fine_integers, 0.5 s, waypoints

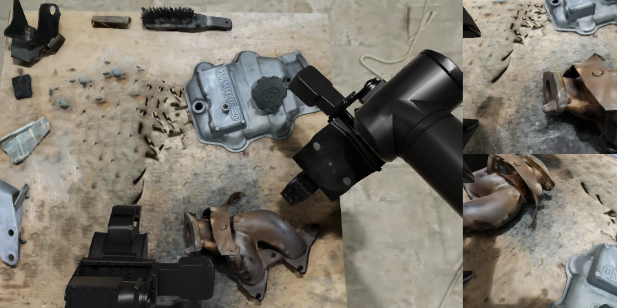R 402 -63 102, -43 39 -81, 73 -39 -57, 88. L 256 175 114, 47 14 -87, -85 -19 -49, 88. Camera 183 -5 972, 27 7 -96, 26 -97 0
40193,-6252,10186,-22097,-12554,2491,8790,25593,17455,11384,-21087,16805,-4000,8773

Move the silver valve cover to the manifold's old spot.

44432,-4005,12173,-24934,-7022,-1167,8830,25764,27892,13874,-21225,16866,-3953,8812
